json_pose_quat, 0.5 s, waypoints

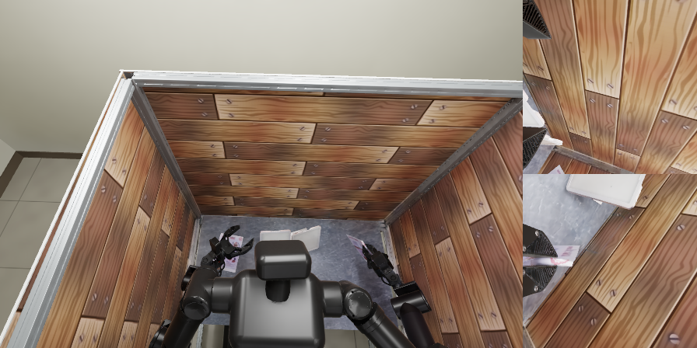R 286 -458 295, 77 18 -61, 48 -80 37, 9. L 340 117 316, 71 -69 -14, -66 -72 20, 99. Camera -107 47 1630, 51 1 -86, 3 -100 1
{"right": {"position": [0.286, -0.458, 0.295], "rotation": [0.056, 0.842, 0.313, 0.436], "gripper": 0.009}, "left": {"position": [0.340, 0.117, 0.316], "rotation": [0.308, 0.724, -0.212, 0.579], "gripper": 0.099}}

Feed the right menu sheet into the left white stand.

{"right": {"position": [0.300, -0.419, 0.339], "rotation": [0.043, 0.807, 0.330, 0.487], "gripper": 0.000}, "left": {"position": [0.346, 0.114, 0.329], "rotation": [0.340, 0.689, -0.245, 0.591]}}
